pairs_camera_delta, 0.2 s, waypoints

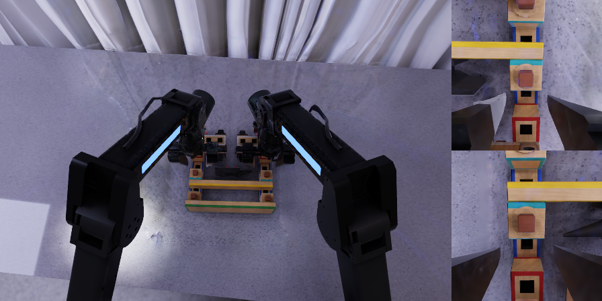R 111 40 724, 2 51 86, -100 -2 4, 59. L -82 36 728, 1 51 86, -100 -1 2, 53. Camera 709, -2 -42 -91

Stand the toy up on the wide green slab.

R: position x=+0 y=+3 z=+8 rotation rx=+0.3 ry=-0.1 rz=+0.0 grip=+1 | L: position x=+1 y=+3 z=+8 rotation rx=+0.4 ry=+0.1 rz=+0.0 grip=-1
